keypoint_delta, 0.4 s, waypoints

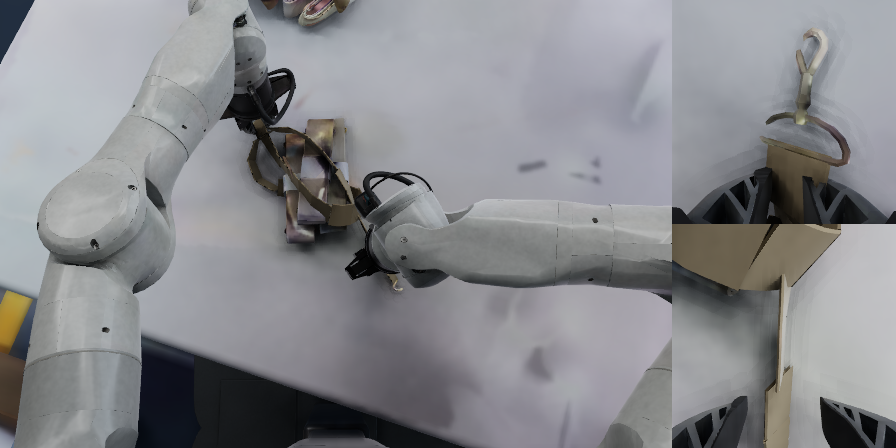R 79 824 159, -7 99 13, 83 -1 56, 39. L -127 852 382, 4 100 -9, 90 0 43, 12. Camera 869, 0 97 24, 100 0 0

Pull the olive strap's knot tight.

R498523501531500519466501475 L500500500488500495510500506
